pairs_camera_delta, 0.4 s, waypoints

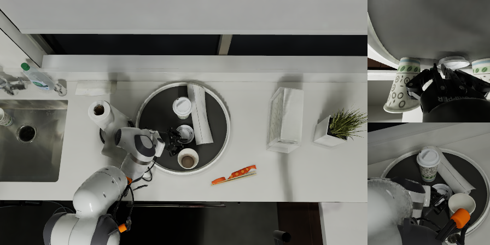R 5 94 1373, 77 11 63, -9 -95 28, 21. Camera 1389, 0 -28 -96

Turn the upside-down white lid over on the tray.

position x=+0 y=+3 z=-1 rotation rx=+0.0 ry=-0.3 rz=+0.0 grip=-1
